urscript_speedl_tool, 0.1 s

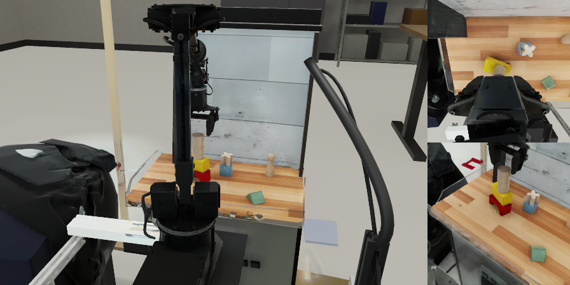R -35 317 819, 0 100 2, 98 0 -22, 49. Camera 451, 0 39 92, 100 -1 0

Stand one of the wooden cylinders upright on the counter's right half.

speedl(in_tool([0.000, -0.006, 0.079, 0.13, 0.07, 0.05]), a=5)
rq_move(26)
